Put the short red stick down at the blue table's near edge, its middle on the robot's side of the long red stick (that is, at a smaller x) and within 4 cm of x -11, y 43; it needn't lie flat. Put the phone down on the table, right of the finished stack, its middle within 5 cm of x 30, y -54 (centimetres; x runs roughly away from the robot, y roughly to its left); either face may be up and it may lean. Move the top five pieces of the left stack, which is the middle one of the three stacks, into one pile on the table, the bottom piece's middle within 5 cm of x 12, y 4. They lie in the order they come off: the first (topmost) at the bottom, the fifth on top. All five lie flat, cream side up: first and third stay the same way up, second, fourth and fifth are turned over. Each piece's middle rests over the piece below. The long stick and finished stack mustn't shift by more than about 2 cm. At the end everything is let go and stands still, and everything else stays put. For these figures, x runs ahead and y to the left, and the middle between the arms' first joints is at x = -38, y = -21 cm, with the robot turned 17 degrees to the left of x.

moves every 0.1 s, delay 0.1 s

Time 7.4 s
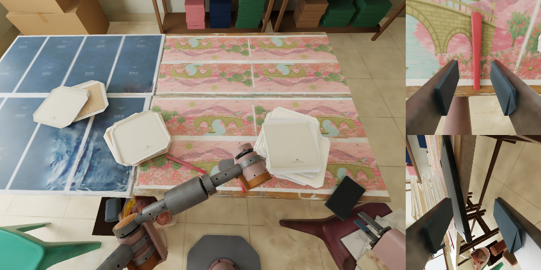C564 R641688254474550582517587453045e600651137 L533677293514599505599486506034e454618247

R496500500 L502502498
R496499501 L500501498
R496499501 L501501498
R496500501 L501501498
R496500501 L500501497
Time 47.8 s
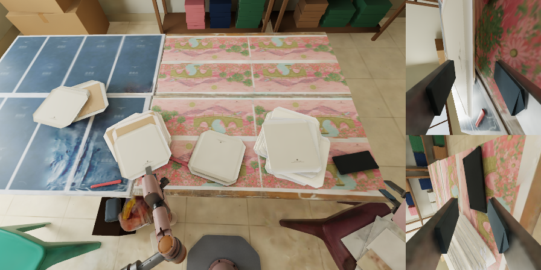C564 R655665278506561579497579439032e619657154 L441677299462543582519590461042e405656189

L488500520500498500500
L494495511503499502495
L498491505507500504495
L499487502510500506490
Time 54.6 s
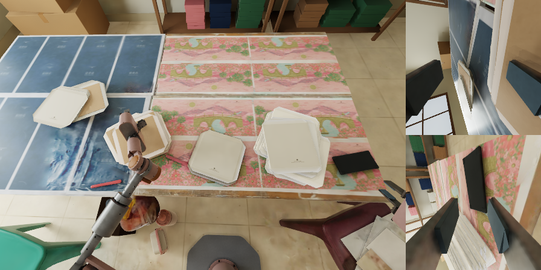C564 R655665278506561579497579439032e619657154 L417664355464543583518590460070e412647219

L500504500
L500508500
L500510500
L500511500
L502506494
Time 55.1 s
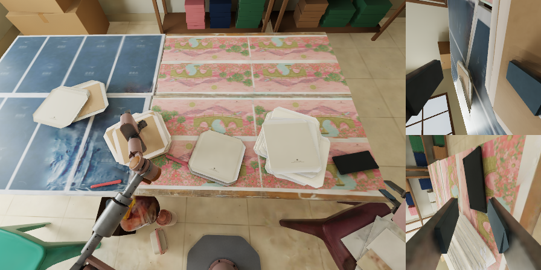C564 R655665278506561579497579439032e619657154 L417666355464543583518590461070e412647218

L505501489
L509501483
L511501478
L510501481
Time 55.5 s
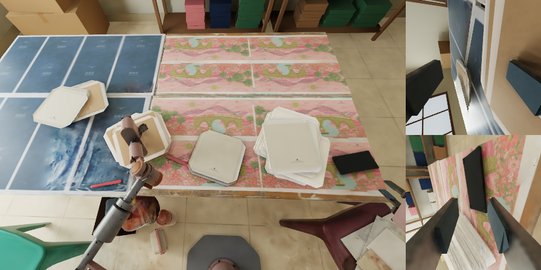C564 R655665278506561579497579439032e619657154 L419666349463542583518591462070e412649214

L508501485
L505501492
L502502498
hold
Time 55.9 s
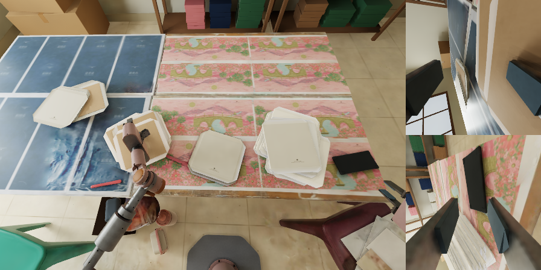C564 R655665278506561579497579439032e619657154 L421666345463542583517591461070e413651210

hold
L503501495
L505501490
L508501484
L510501480
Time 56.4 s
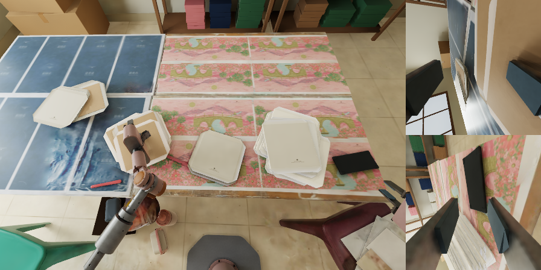C564 R655665278506561579497579439032e619657154 L422666342463542583518591461070e413652208

L509501483
L507501487
L507495488
L507488487
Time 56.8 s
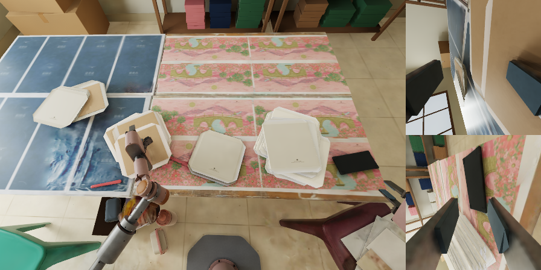C564 R655665278506561579497579439032e619657154 L425666336463543583518590461070e414654203

L515489470
L523493454
L528498445500500500495e504509465
L529501441499500500495e502507463
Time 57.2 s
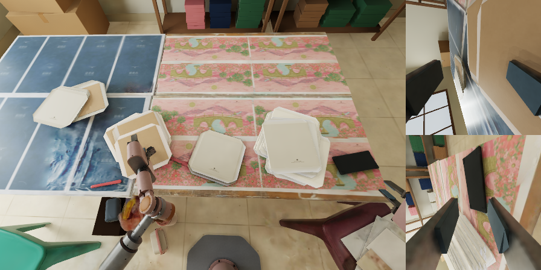C564 R655665278506561579497579439032e619657154 L431663321463543582518590461068e416656194

L531501441499501500492
L530503441500501499493
L521521460499500499490
L512538479498500499490e491500485
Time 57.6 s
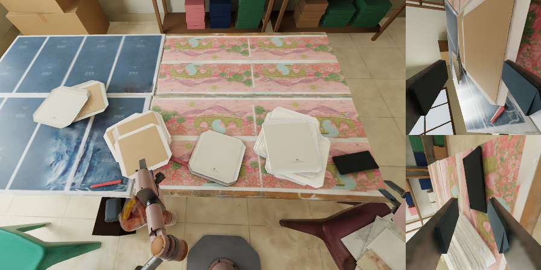C564 R655665278506561579497579439032e619657154 L442665298463543582518590461056e418659179

L503534492498501500490e487499496
L500524498498501501492
L499512499
L499504499
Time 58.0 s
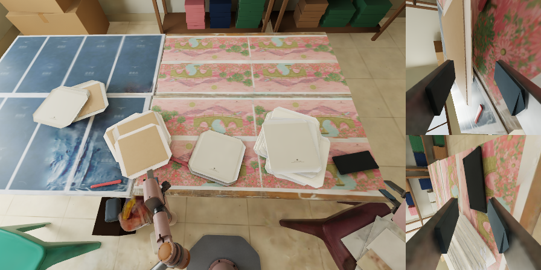C564 R655665278506561579497579439032e619657154 L444676294464545581519589459042e415659176

L500500500
hold
L497500505
L494500509
L491500516
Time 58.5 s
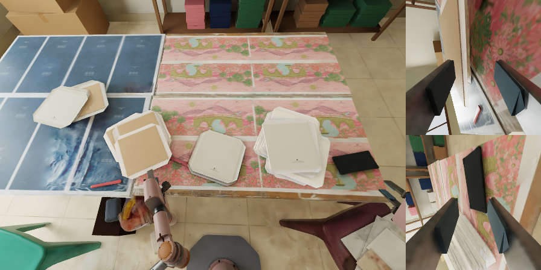C564 R655665278506561579497579439032e619657154 L443677295464546581519589458042e415659177

L488501522
L486501524
L486500524
L489500519
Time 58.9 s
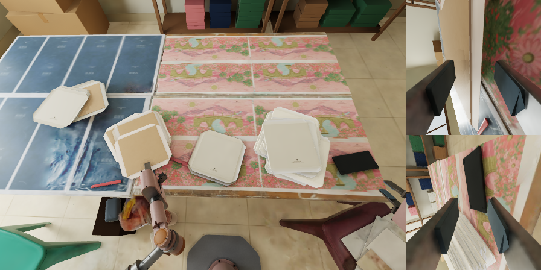C564 R655665278506561579497579439032e619657154 L439678304464546581519589458042e413658182

L492500513
L495495507504500502495
L498490503507500504495
L499486501510500506490
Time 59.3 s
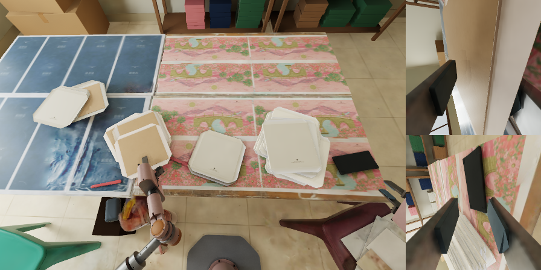C564 R655665278506561579497579439032e619657154 L436676309463542583518591462038e412658185

L499483501513500507490
L499486501510501506490
L500489501506501505490e492498503
L500486501505500503490
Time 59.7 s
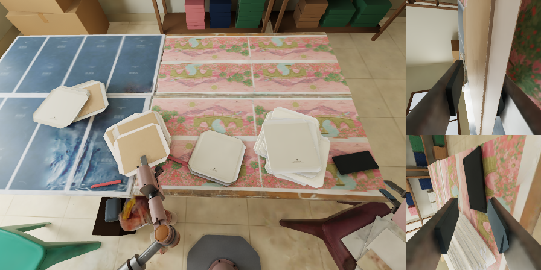C564 R655665278506561579497579439032e619657154 L436671309461526588511597476021e410657184

L500484501504500503490
L499474501503500502493
L500465501501500500495
L500470500501500499495
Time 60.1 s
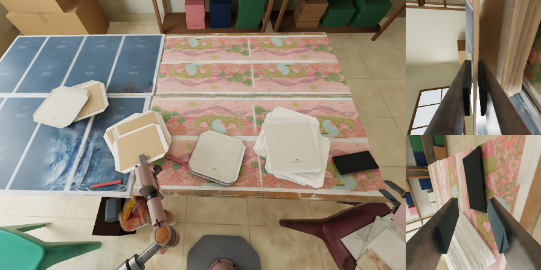C564 R655665278506561579497579439032e619657154 L436662309460521589508598481004e408657185

L500479500
L500490500
L500497500
L500499500500500500505
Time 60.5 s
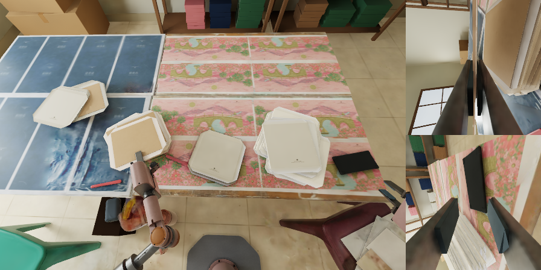C564 R655665278506561579497579439032e619657154 L436655309460520589508598482002e409657186

hold
L505496500501501496500
L510493500503501493500
L520486499507502484500
L530480499509504476500
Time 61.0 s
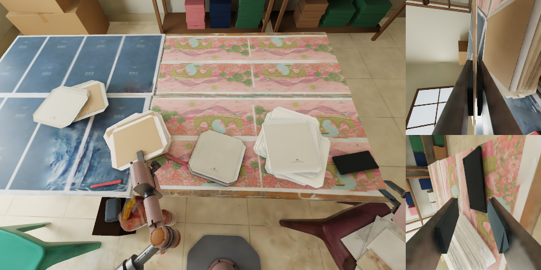C564 R655665278506561579497579439032e619657154 L439653309463521590517597485002e410657186

L541473499512505466500
L549469499515506459500
L552473498513505455500
L551479498509504452500e522502498
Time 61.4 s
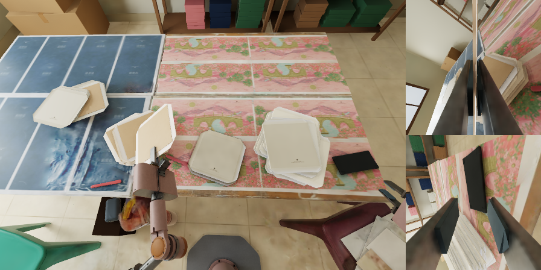C564 R655665278506561579497579439032e619657154 L456642309481520596566575497002e418659183

L548488498505502451500e519501501
L546495498502502451500
L544503498499501450500
L541509498497500450500e517500493
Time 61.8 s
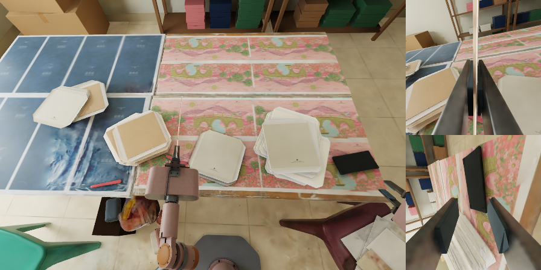C564 R655665278506561579497579439032e619657154 L477638307501523597600509497002e428659180

L537517498494498451500e511499497
L536522499492497453500
L534528499489496453500
L532534498487495454500e517498489
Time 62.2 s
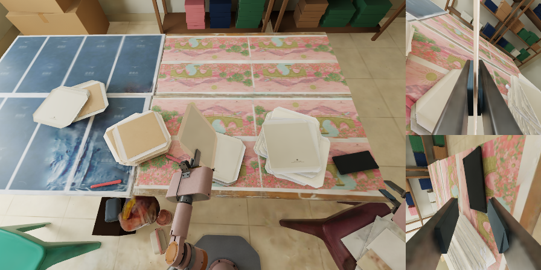C564 R655665278506561579497579439032e619657154 L493645306517528595579439504002e437659174

L528538498486494456500e509498492
L526540499487495459500
L518539499490495469500
L510539499492495479500e506498492
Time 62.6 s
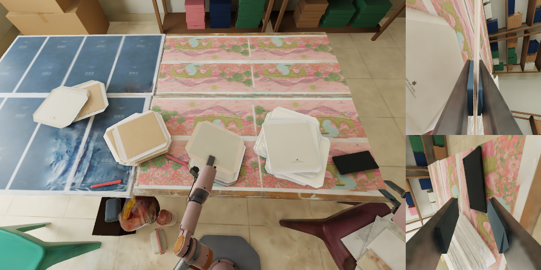C564 R655665278506561579497579439032e619657154 L505661305529533590526407525002e443657169

L504530499495497490500e491502502
L500520500
L499513498496501502514
L498511494492500503509e477505518
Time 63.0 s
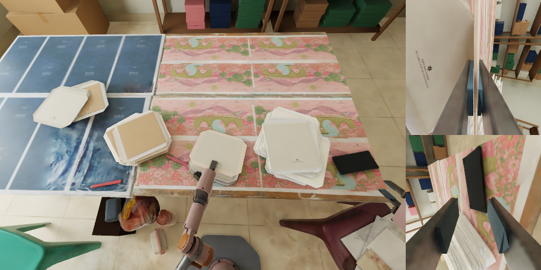C564 R655665278506561579497579439032e619657154 L507672304530536588512407534006e443657168

L496512490488500504517e473505525
L496515487485501506515
L494508480490500503507
L493500475496500500500e475502498
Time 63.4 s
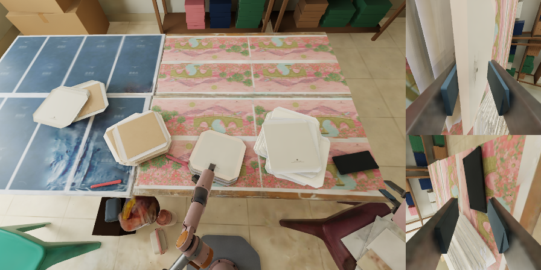C564 R655665278506561579497579439032e619657154 L504678300527552581518415549028e436659175

L493498477e470502500
L495498481
L497498490
L500500497e495500502
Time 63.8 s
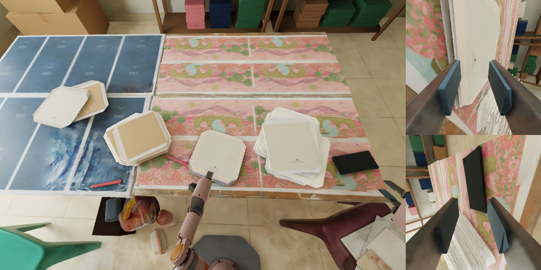C564 R655665278506561579497579439032e619657154 L502677292528554580518416551030e428659173

Le496500504
hold
hold
hold
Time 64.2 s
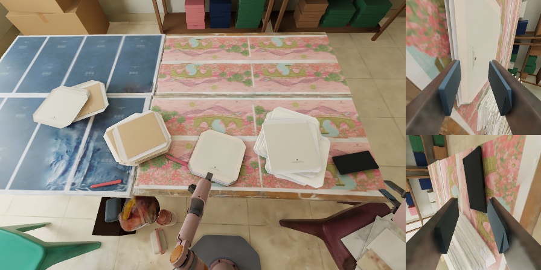C564 R655665278506561579497579439032e619657154 L502677291528554579518416551030e427659173

hold
L498491501
L495483503
L485469510501502507500e486499530
L476459516502504513500e480497545
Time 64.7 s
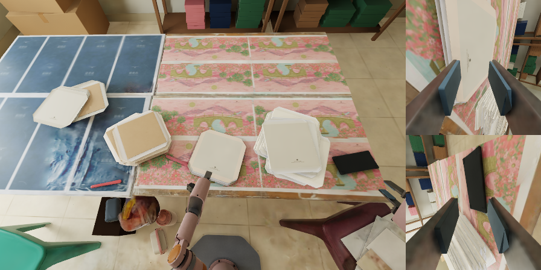C564 R655665278506561579497579439032e619657154 L500673292527555579520417551030e426659177

L463466526506510529507
L451478534509515543507
L447486537509516549508
L447490537510517551506e462480541
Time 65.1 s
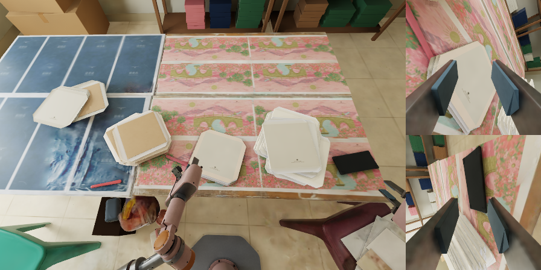C564 R655665278506561579497579439032e619657154 L483661304513556582566433535039e413655199

L448492537507518551508e466479532
L447495535503517550507
L449496534499517550508
L449496535496517551506e473472530
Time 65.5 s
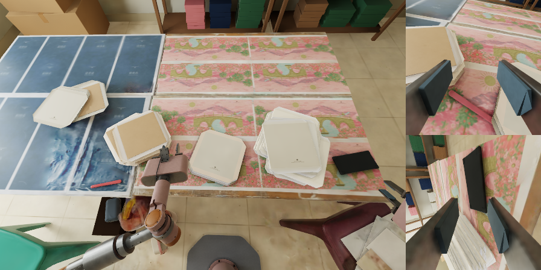C564 R655665278506561579497579439032e619657154 L462659319495550586600499507051e398645216

L451498532491516550507e485477525
L452499531489513548506
L453499531487513549508
L453499530486513550506e495476524
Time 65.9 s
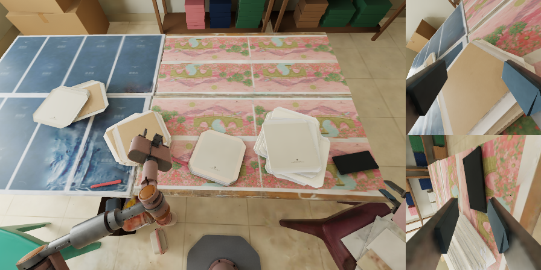C564 R655665278506561579497579439032e619657154 L441659334474549583563574476065e390632230

L457503528489511541505e499489511
L460510526492507531500
L473512518495504516500
L481512512499500504500e503511491
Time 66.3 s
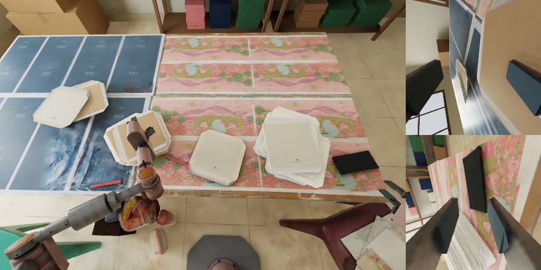C564 R655665278506561579497579439032e619657154 L426661344462544582521590461070e388626236

L491507506e506514489
L496503501
hold
hold
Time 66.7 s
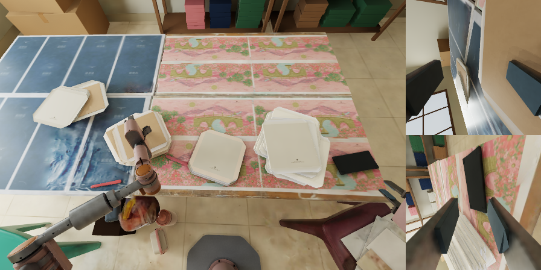C564 R655665278506561579497579439032e619657154 L423664346461543581519590461070e389628233

hold
L501505500
L500510500
L500512499e510517487
L500513499e513521484
L503509492
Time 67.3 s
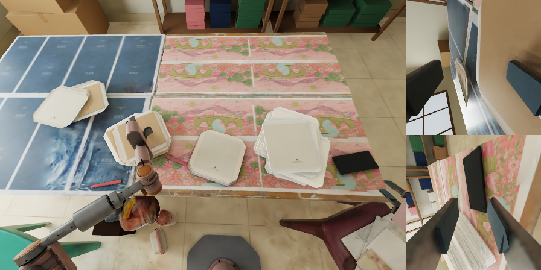C564 R655665278506561579497579439032e619657154 L423667347462543582518591462070e390631231

L506503486
L511502479
L514502475e509519479
L514502473e512522476
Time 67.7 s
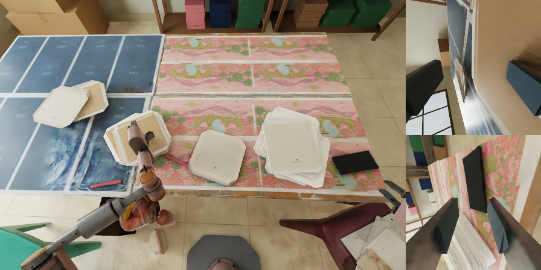C564 R655665278506561579497579439032e619657154 L426667341461542582518591462069e392636227

L514502473
L512503477
L510502481
L508497486e509511487
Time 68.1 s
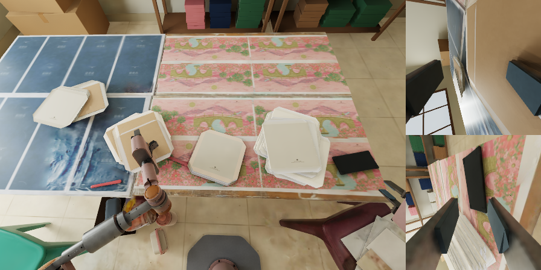C564 R655665278506561579497579439032e619657154 L430667331461542582519591462069e395642219

L506492490e510510488
L511490479
L516490468
L523495458500501500495
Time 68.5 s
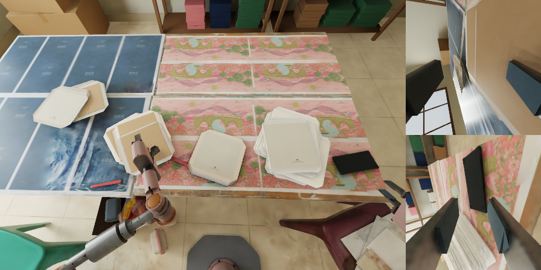C564 R655665278506561579497579439032e619657154 L434664323461543582519590462069e399646214

L527499452500501500495e521520467
L526507454499500500490e525522461
L523513457499500498490
L514524475498500498490
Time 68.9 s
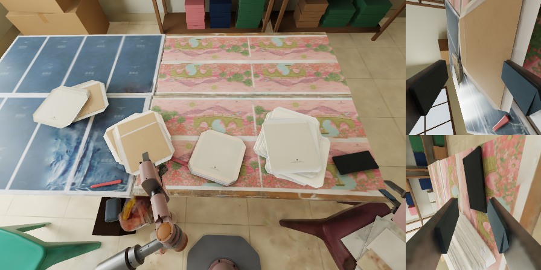C564 R655665278506561579497579439032e619657154 L444665304462543582519590461057e405653202

L505535491496500499490e510508477
L500529498497500500492e511507480
L500520498498500499495
L499510499
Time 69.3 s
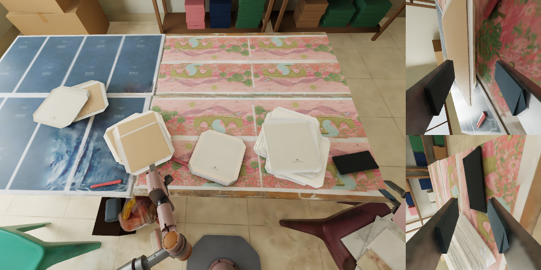C564 R655665278506561579497579439032e619657154 L446677299463547580520588457042e408656193

L499503500
hold
hold
L497500506
L493500512
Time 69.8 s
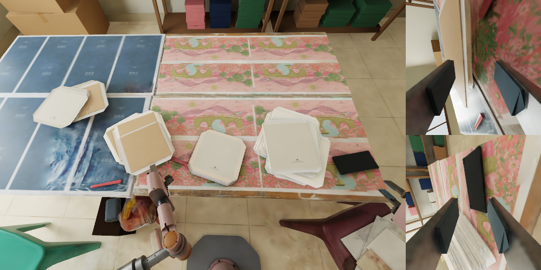C564 R655665278506561579497579439032e619657154 L446678300463548580520588457042e408656193

L489499520
L486499525e498497510
L487499522e499498508
L490500517
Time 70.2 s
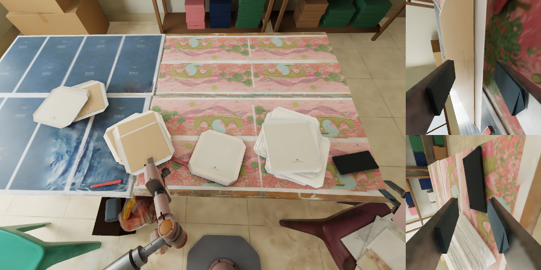C564 R655665278506561579497579439032e619657154 L441678308463548580520588457042e407655197

L494496509504500502495
L498493503508500504495
L499488502512500507490
L499485501515500509490
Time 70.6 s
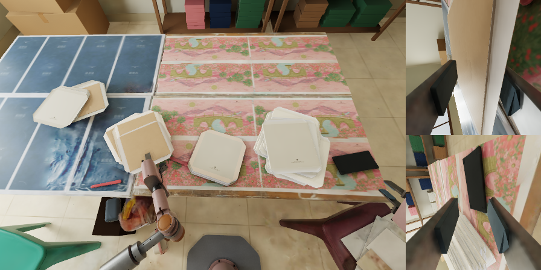C564 R655665278506561579497579439032e619657154 L439675312461539583518592465034e406654198

L499486501511500507490
L500489501506500504490
L500486501505500503490
L500484501504501502490e502502495
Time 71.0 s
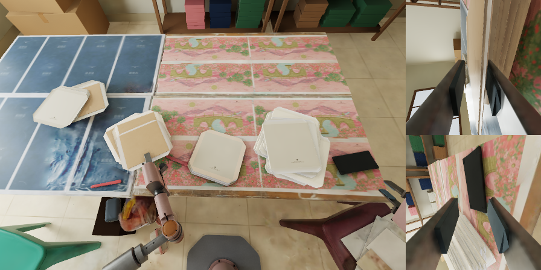C564 R655665278506561579497579439032e619657154 L439670312458524588510597479017e406654197

L500475501502500501493e503502496
L499466500501500500495
L500471500501500499495
L500480500
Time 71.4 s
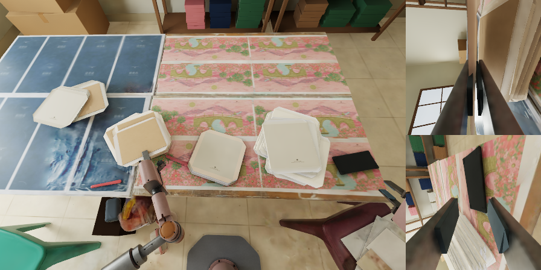C564 R655665278506561579497579439032e619657154 L440659312459520589509598482002e406654197

L500491500
L500497500
hold
L500500500500500500505
